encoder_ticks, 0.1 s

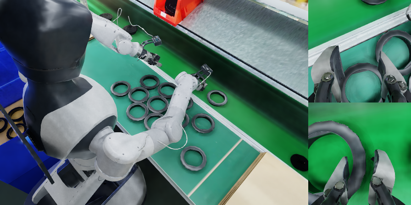R joints -34 -85 45 -43 -43 34 35, 720 -111 -2, 77 -1 -64, -14 -98 -15, 17. L joints 146 62 -121 -101 -49 3 3, 558 107 140, 63 -45 -63, -46 -87 16, 46. Camera -98 -505 938, 43 43 -80, 71 -71 0
1657,1076,2554,1559,1557,2433,2444,17,3704,2751,676,904,1494,2085,2086,46

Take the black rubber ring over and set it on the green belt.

1657,1073,2556,1561,1558,2433,2442,0,3704,2751,676,904,1494,2085,2086,46
